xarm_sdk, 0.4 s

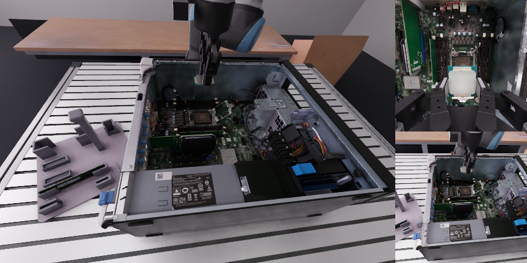R 288 159 186, 1 0 -100, -80 -59 -1, 41. Camera 631 313 414, -57 -26 -78, -50 87 7
arm.set_servo_cartesian([288.3, 158.7, 185.5, -179.6, -0.2, -53.5])
arm.set_gripper_position(409)

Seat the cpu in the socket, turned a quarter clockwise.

arm.set_servo_cartesian([284.0, 163.8, 66.0, -180.0, 0.2, -54.2])
arm.set_gripper_position(308)
